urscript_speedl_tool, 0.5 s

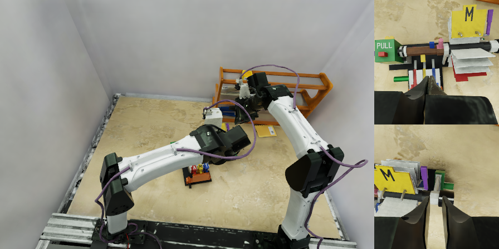R 236 615 506, -21 87 45, 96 12 24, 17. L 80 581 365, -7 61 79, 100 0 9, 0. Camera 819, 1 79 62, 100 -2 0

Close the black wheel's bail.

speedl(in_tool([0.002, -0.029, 0.008, 0.02, -0.01, -0.03]), a=5) # right
rq_move(202) # right
speedl(in_tool([-0.083, -0.061, -0.001, -0.06, -0.06, 0.06]), a=5) # left
rq_move(255) # left
